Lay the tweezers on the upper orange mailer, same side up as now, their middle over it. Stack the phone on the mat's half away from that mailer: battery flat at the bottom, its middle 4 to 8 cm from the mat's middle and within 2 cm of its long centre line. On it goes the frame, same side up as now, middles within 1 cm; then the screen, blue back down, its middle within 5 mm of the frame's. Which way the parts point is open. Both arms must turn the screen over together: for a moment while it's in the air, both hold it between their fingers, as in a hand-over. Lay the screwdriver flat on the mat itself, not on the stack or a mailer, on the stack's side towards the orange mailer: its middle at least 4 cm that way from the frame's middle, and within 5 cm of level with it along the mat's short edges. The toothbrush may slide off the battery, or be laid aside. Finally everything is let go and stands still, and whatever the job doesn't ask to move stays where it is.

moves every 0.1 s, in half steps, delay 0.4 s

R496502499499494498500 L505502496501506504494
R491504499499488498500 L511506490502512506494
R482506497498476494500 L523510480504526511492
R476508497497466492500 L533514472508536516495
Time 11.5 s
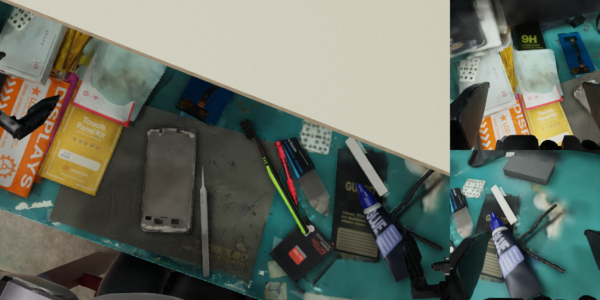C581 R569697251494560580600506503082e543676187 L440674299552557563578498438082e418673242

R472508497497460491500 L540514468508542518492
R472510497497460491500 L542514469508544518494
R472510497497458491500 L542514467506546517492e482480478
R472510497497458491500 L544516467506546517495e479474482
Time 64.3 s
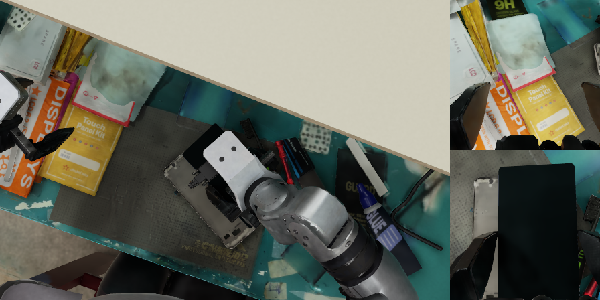C581 R501712274463584539574501568068e545673232 L442690294557567547566496425080e408656230

R504498507 L497498503
R503498503
hold
hold
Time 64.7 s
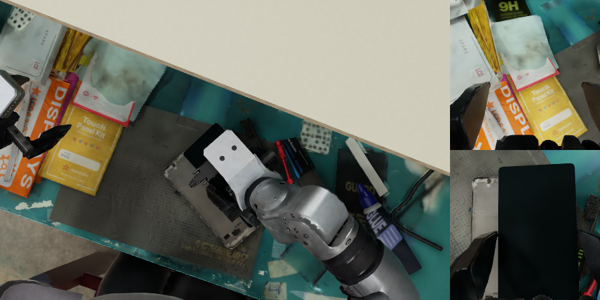C581 R501712274464584540574500567068e545673233 L441689295556566549567498426080e408655230

hold
hold
R494502494
R488506489
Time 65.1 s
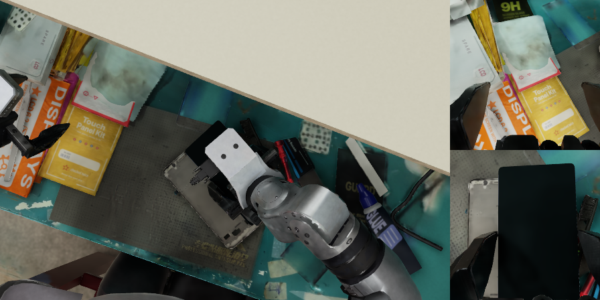C581 R502712275464584540575500566068e545673233 L441689295556566550567498426080e408655230

R476512478
R467516469
R465520463
R463520464500498500490e490512489
R475520475e500504494
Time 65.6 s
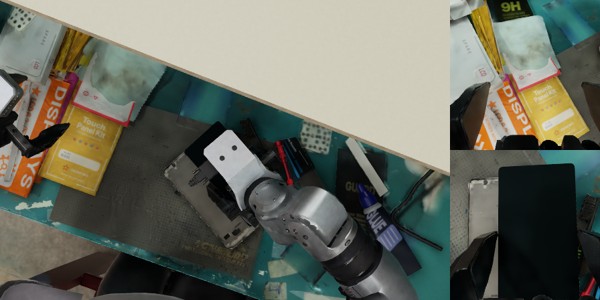C581 R501712274466584542576498565068e544674232 L441689295556566550567498426080e408655230

R477518480
R488516489
R495516491
R496514493
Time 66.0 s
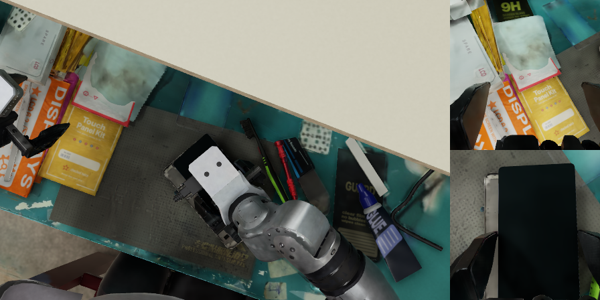C581 R496716269466584542576498565068e542677229 L441689295556566550567498426080e408655230

R497512492
R497510492
R496510493
R496508493
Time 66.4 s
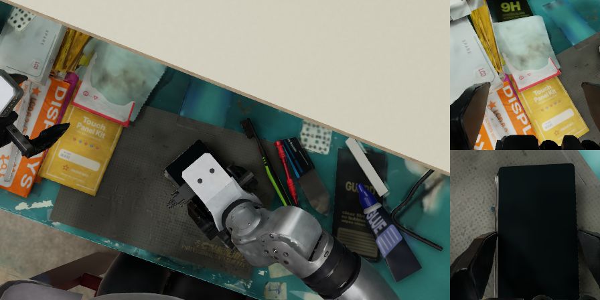C581 R495717269465583542575498566068e542677229 L441689295556566550567498426080e408655230

R498506494
R497504492496500501514
R496504493496500501514
R498504494498500501510
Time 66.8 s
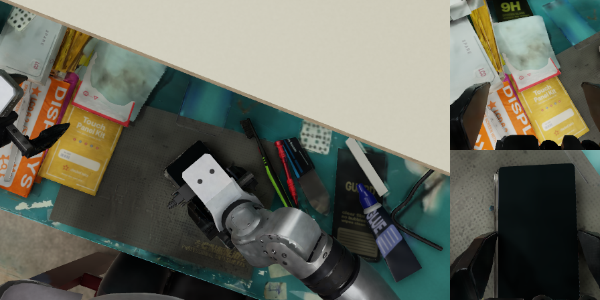C581 R495718269465584542576498565068e542677229 L441689295556566550567498426080e408655230

R501504497
hold
hold
hold
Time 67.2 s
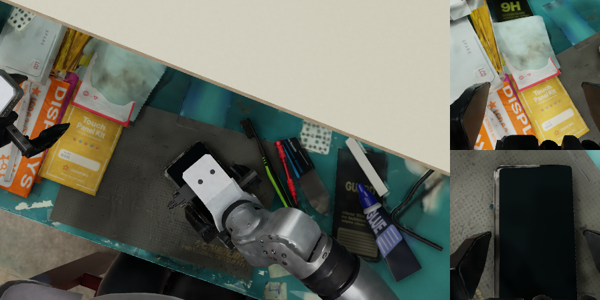C581 R495718268465584542576499565080e542677229 L441689295556566550567498426080e408655230

R499496498
R497490499
R503476501500500500491
R505464503499500503491
R527460510493506504465
R546460518489512504469
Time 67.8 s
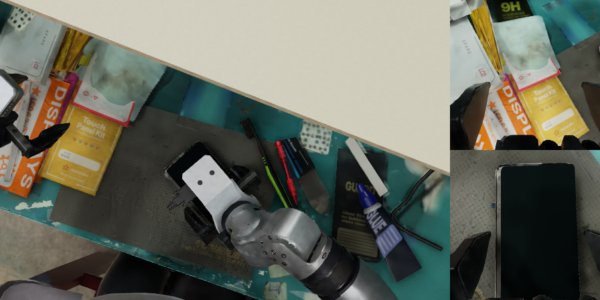C581 R495719268466584542576498565080e542677229 L441689295556566550567498426080e408655230

R565472525485522501461e539458517
R576484527484528497476e542456513
R559492520489526497488
R550500517487526498500
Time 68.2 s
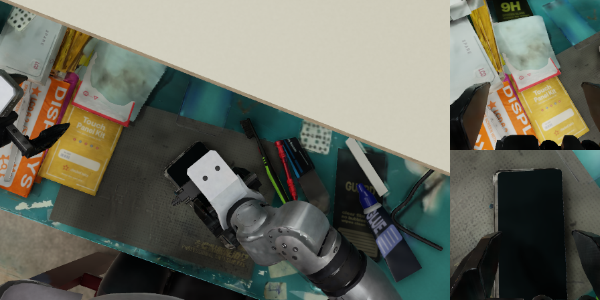C581 R498713269466585540577502563045e544675230 L441689295556566550567498426080e408655230

R556502524489528493500
R554502522489526493500
R544506517489524493500
R537508515489520493500
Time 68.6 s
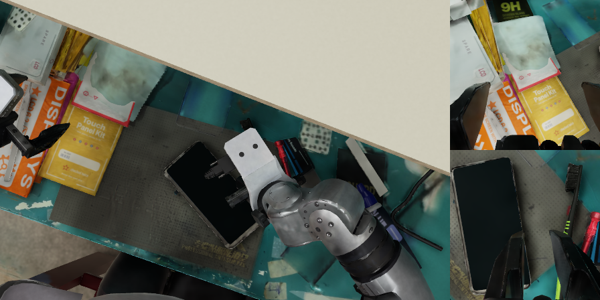C581 R510711273474589537586504551021e548670232 L441689295556566550567498426080e408655230

R530508513492518494500
R525506511492514496500
R520504510494512496500
R514500510497508497500
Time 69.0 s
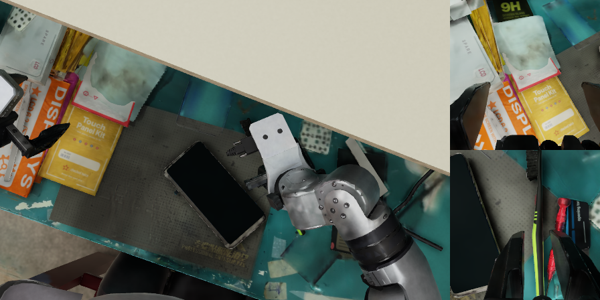C581 R517713275484593534593502538021e549668234 L441689295556566550567498426080e408655230

R513502506497508497500
R513502508495510497500
R514504510495510497500
R511502509497508497500
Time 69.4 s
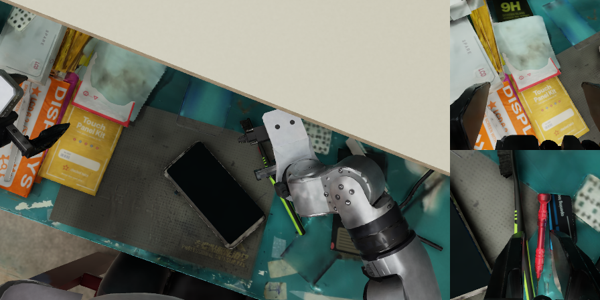C581 R521714277489595531595500531021e548668235 L441689295556566550567498426080e408655230

R508498506
R504496505
R502494506
R502494506
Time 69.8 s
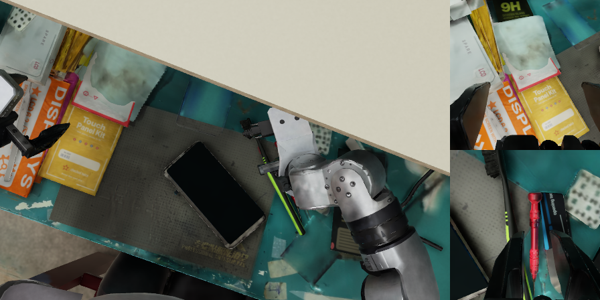C581 R523716277493596528596500527021e548667236 L441689295556566550567498426080e408655230

R502494506
R501496504
R501498502
R501498502
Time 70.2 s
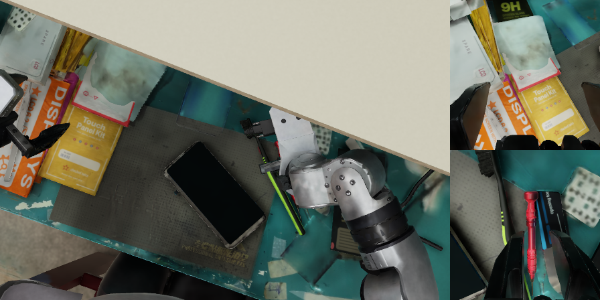C581 R523716277494596528597499526021e548667236 L441689295556566550567498426080e408655230

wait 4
R498504501
R496510501
R496514499500498500500
R497520497
R499522496
R499516496
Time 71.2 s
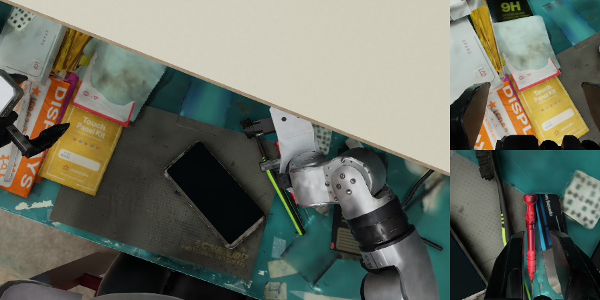C581 R522716278493596529597500525021e548667236 L441689295556566550567498426080e408655230

R501516496
R499516496
R499516496
R499516496
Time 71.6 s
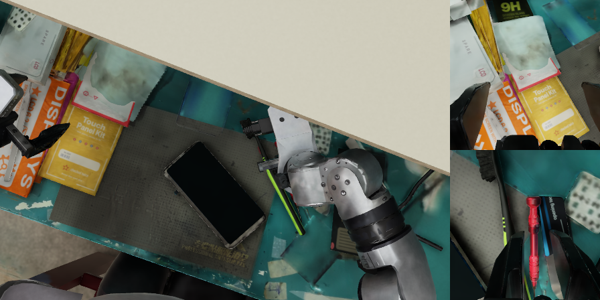C581 R522718278493595529597499526021e547668236 L441689295556566550567498426080e408655230

R501514496
R501514496
R498514494
R498514494
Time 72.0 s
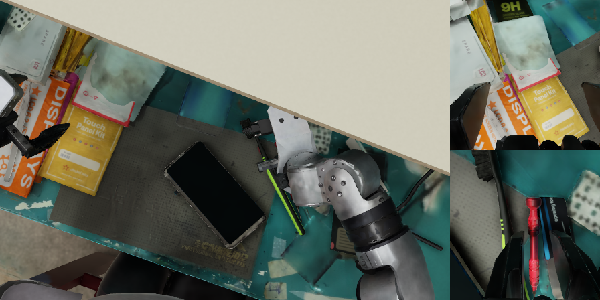C581 R522719278493595529597500526021e547668236 L441689295556566550567498426080e408655230

R498510494
R499508496
R499506496
R499506496
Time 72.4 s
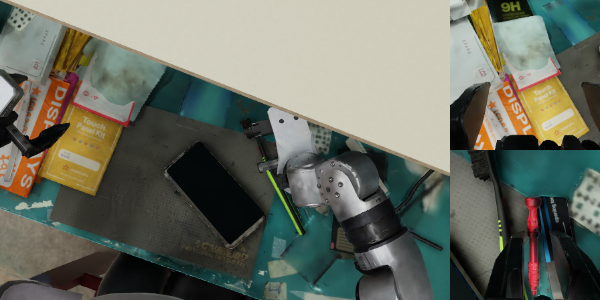C581 R522721278493595529597500526021e547669236 L441689295556566550567498426080e408655230

R499504496
R499504496
R499502496
hold
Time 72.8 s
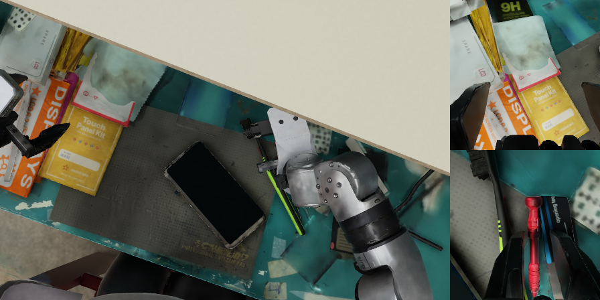C581 R522721278493596529597500526021e546669236 L441689295556566550567498426080e408655230

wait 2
R499502498498500501479
R499502498498500501479
R499502498499500503488
R500502500500500500488
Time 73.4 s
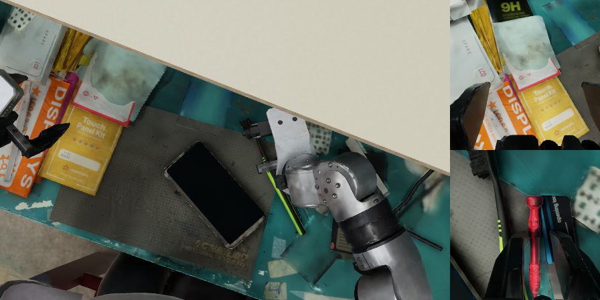C581 R522721278493596529597499526021e546669236 L441689295556566550567498426080e408655230

R502500499500500500488
R502494499
R502486499
R497468499
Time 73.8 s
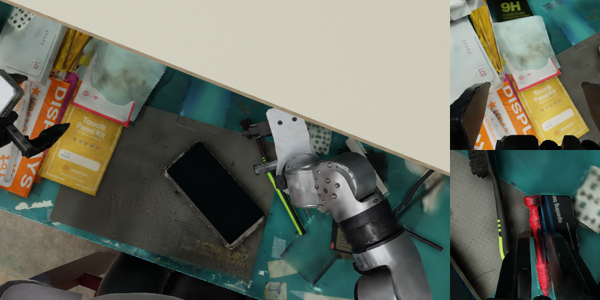C581 R522722278493596528596499526013e546669236 L441689295556566550567499426080e408655230

R493450504503496503490
R470450504507484508490
R454458500510474511490
R433470495510466511490
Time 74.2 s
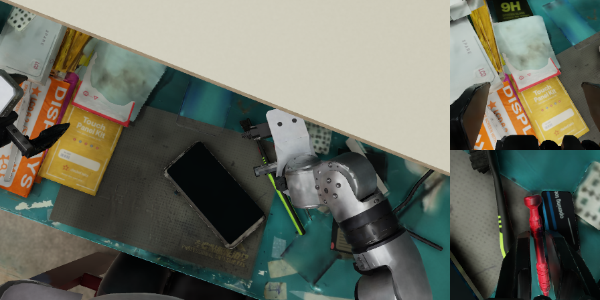C581 R523721277494596527596499526013e547669236 L441689295556566550567499426080e408655230

R420476495510464511490
R437484495508472506490
R441490494507472502490
R432492493505470503490
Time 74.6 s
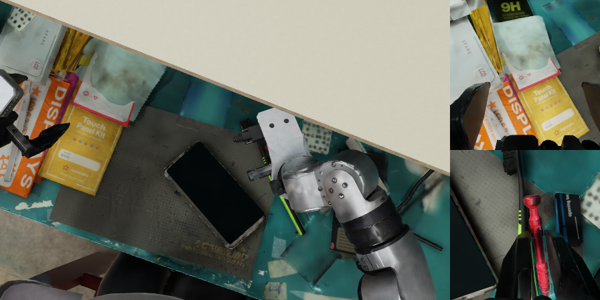C581 R514714275483595528591504541013e546668237 L441689295556566550567499426080e408655230

R428494492504470501490
R427494490502472499490e466488532
R429498490501472497490e461484536
R424500487499472496490
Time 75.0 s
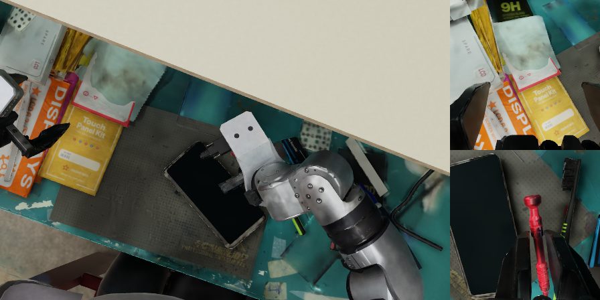C581 R504713274477593527584505555013e543668240 L441689295556566550567499426080e408655230

R418504483497474497490
R424506487497476492490
R427508488499478490490
R454506496499486492490
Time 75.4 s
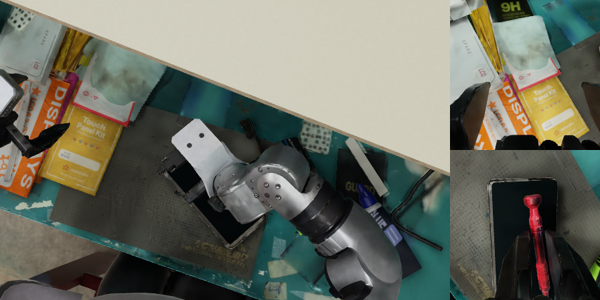C581 R491713272472593523571504570013e535667245 L441689295556566550567499426080e408655230

R456514495501488491490
R448522494503488491490
R453518497504490492490
R478522503504496494490
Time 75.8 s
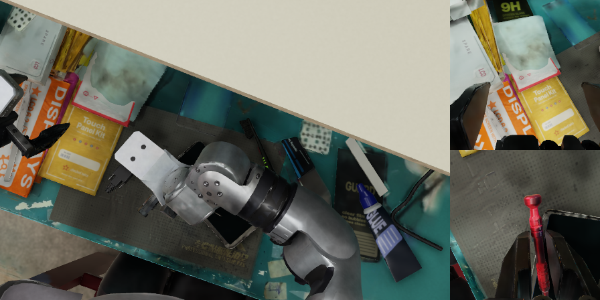C581 R476713269472595516560504580013e523666250 L441689295556566550567499426080e408655230

R492524507
R493518504
R494512502
R497504503
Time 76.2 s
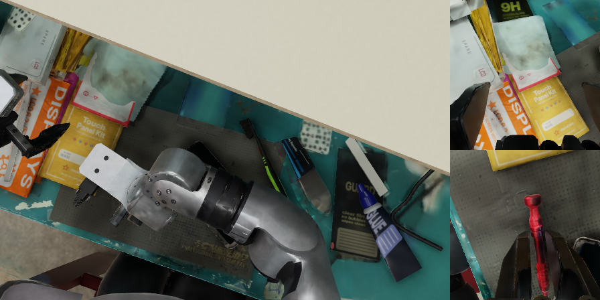C581 R470717268477596515556500583013e515665251 L441689295556566550567499426080e408655230

R497500503
R495498504503500501514
R495498504503498501514
R496498501503498501511
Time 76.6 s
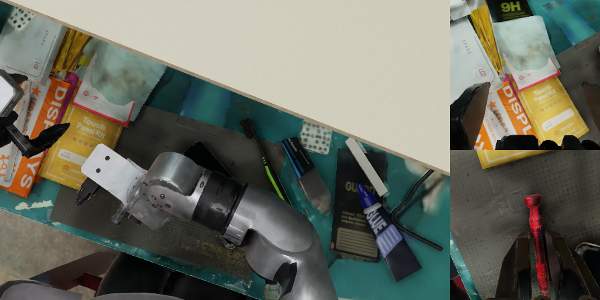C581 R470720268477596516556499583013e514665250 L441689295556566550567499426080e408655230

R496498501
R496496501
R498498501
hold
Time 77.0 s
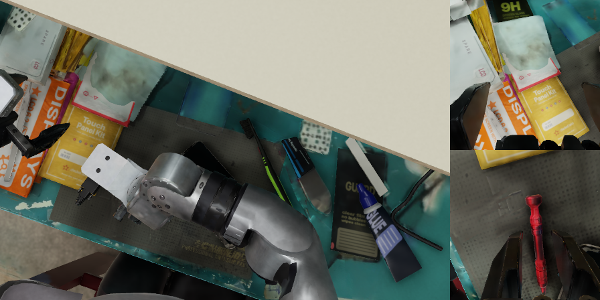C581 R470720268477596516555499583025e514665250 L441689295556566550567499426080e408655230

R498494501
R501490502
R501478502
R502468499
R525462504500506506500
R546462510504512511500
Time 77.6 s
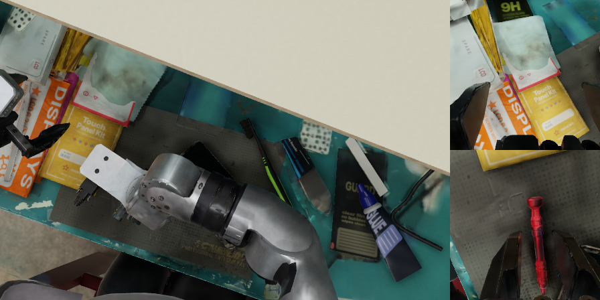C581 R470719269477596518555498584025e514665250 L441689295556566550567499426080e408655230

R561470513509518516500
R562474515514518516500
R554478516514516516500
R554478518516518516500
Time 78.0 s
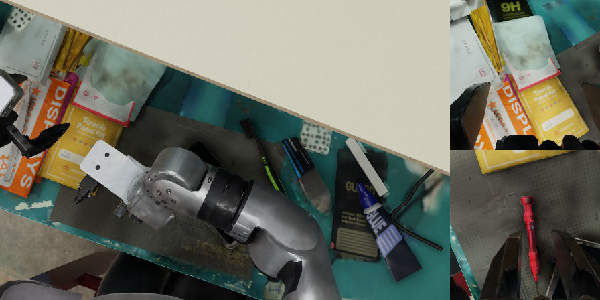C581 R474714270476595520558497581025e519665250 L441689295556566550567499426080e408655230

R562480522517522513500
R557480521516522511500
R559478525516522511500
R566480527517524513500
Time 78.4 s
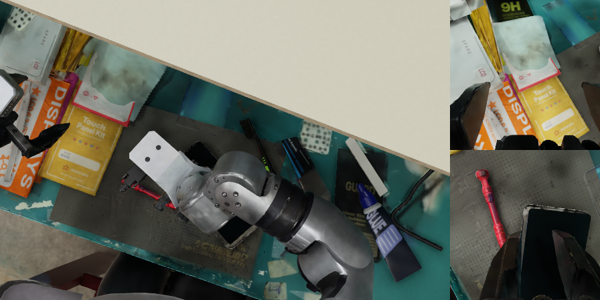C581 R485712272471591530567498574025e532668245 L441689295556566550567499426080e408655230

R563480525516522511500
R559474527516522511500
R563470525516524511500
R563472524516524510500
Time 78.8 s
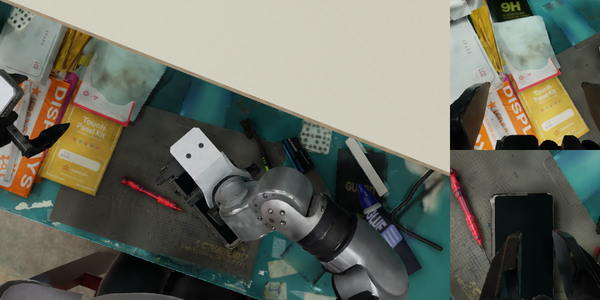C581 R497710275471586542578496563025e542670239 L441689295556566550567499426080e408655230

R561454524520524515500
R564436527523526518500
R554436524522524516500
R534442520517516513500
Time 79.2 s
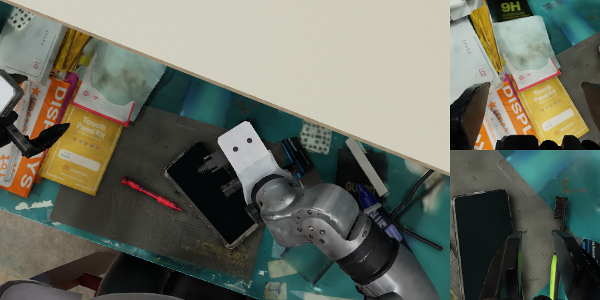C581 R508707279473581553586496551025e550668231 L441689295556566550567499426080e408655230

R516466510509508510500
R510484505503504503500
R504494501
R506498500
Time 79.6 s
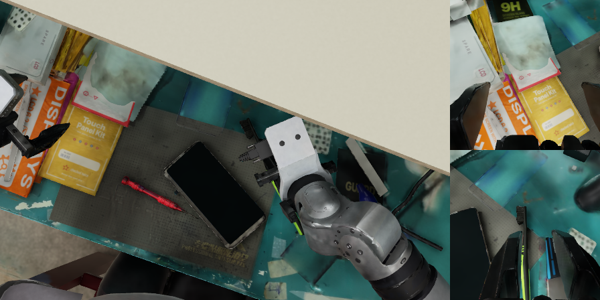C581 R517698282474571565592498538025e555666225 L441689295556566550567499426080e408655230

R506498500
R506498500
R504498501
hold
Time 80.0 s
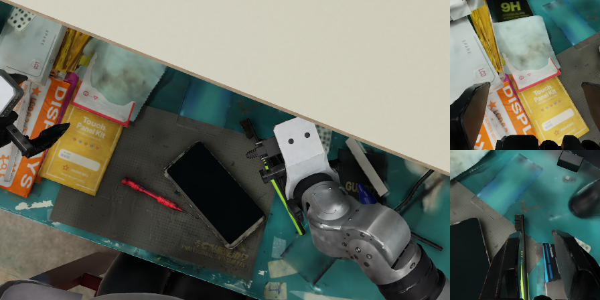C581 R517696283473570566593500538025e556665224 L441689295556566550567499426080e408655230

hold
hold
hold
hold
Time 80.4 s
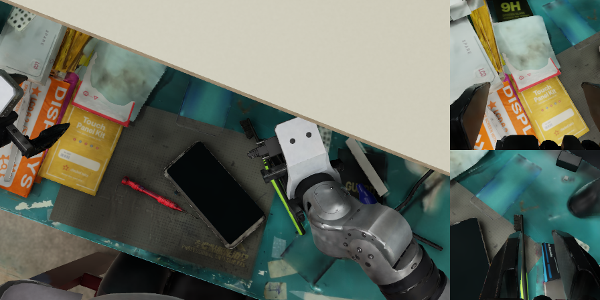C581 R518696283474570566593500537025e556665224 L441689295556566550567499426080e408655230

hold
hold
hold
hold
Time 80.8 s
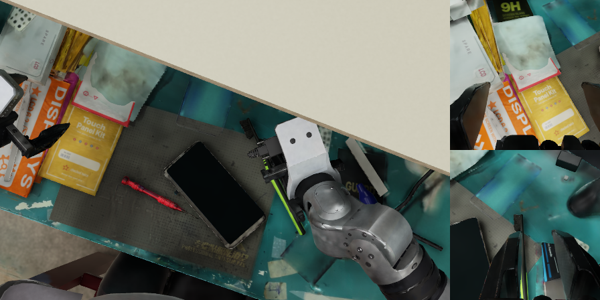C581 R518695283474570566593500537025e556665224 L441689295556566550567499426080e408655230

hold
hold
hold
hold
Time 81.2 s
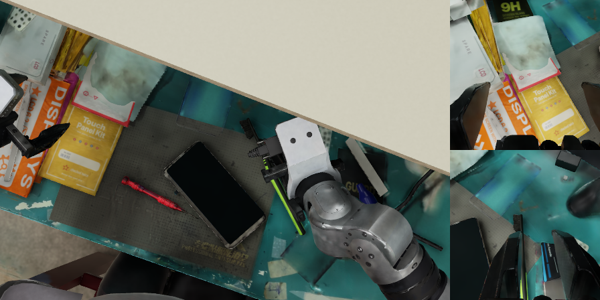C581 R518695283474570566593499537025e556665224 L441689295556566550567499426080e408655230

done
